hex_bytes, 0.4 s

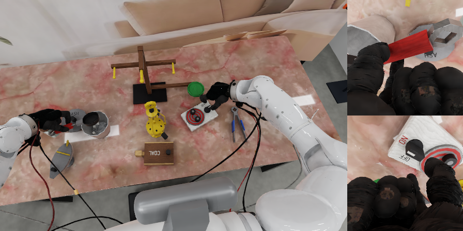R 155 824 422, -35 86 -38, 58 -12 -81, 28, tips 10 -125 199, 7 -168 198, 8 -122 130, 21 -121 123, 31 -118 111. L -434 784 306, 66 74 -8, -29 35 89, 17, tips -2 126 187, -6 161 189, -1 122 125, 9 123 120, 18 125 100. Camera 914, 0 91 41, 100 0 0

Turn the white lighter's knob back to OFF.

7F27EF7F480A7F87FEB728097F47FA80080080080080080080080080080080080076A68C91678C882A30FFF800800800800800800800800800800800800800800800
